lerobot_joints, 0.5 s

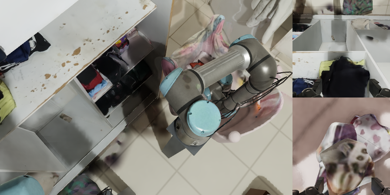R joints -12 16 86 -203 -100 -46, -7 -726 -679, -20 -14 -97, 80 54 -24, 88. L joints 73 -126 113 -103 -81 -15, 377 320 298, 45 3 -89, -2 100 2, 88. Camera 13 18 907, 21 -21 -95, -71 -71 0
{"right_j1.pos": -11.8, "right_j2.pos": 16.3, "right_j3.pos": 86.5, "right_j4.pos": -203.1, "right_j5.pos": -99.9, "right_j6.pos": -46.5, "right_grip.pos": 100, "left_j1.pos": 72.9, "left_j2.pos": -125.6, "left_j3.pos": 112.9, "left_j4.pos": -103.0, "left_j5.pos": -80.7, "left_j6.pos": -15.4, "left_grip.pos": 100}

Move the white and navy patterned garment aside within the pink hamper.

{"right_j1.pos": -12.7, "right_j2.pos": 20.2, "right_j3.pos": 80.4, "right_j4.pos": -200.7, "right_j5.pos": -99.8, "right_j6.pos": -47.4, "right_grip.pos": 54, "left_j1.pos": 72.9, "left_j2.pos": -125.6, "left_j3.pos": 112.9, "left_j4.pos": -103.0, "left_j5.pos": -80.7, "left_j6.pos": -15.4, "left_grip.pos": 100}
